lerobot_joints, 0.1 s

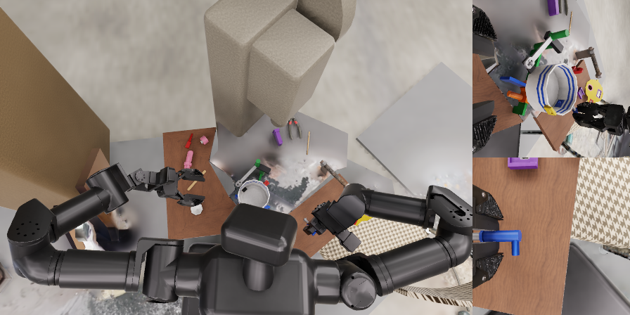R joints 71 -111 -46 -142 62 -52 45, 191 -230 60, 2 3 -100, -74 67 1, 13. L joints -7 105 -39 -129 53 -11 -36, 279 181 182, 8 -82 -57, -100 -9 0, 54. Camera 20 58 1302, 32 1 -95, 6 -100 1
{"right_j1.pos": 70.9, "right_j2.pos": -111.4, "right_j3.pos": -45.6, "right_j4.pos": -141.9, "right_j5.pos": 62.1, "right_j6.pos": -52.2, "right_j7.pos": 44.9, "right_grip.pos": 16, "left_j1.pos": -6.5, "left_j2.pos": 105.4, "left_j3.pos": -38.7, "left_j4.pos": -129.3, "left_j5.pos": 52.5, "left_j6.pos": -11.3, "left_j7.pos": -36.4, "left_grip.pos": 66}

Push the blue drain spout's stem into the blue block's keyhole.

{"right_j1.pos": 70.8, "right_j2.pos": -119.0, "right_j3.pos": -47.8, "right_j4.pos": -142.7, "right_j5.pos": 52.0, "right_j6.pos": -46.7, "right_j7.pos": 51.4, "right_grip.pos": 0, "left_j1.pos": -6.5, "left_j2.pos": 105.4, "left_j3.pos": -38.7, "left_j4.pos": -129.3, "left_j5.pos": 52.5, "left_j6.pos": -11.3, "left_j7.pos": -36.4, "left_grip.pos": 67}
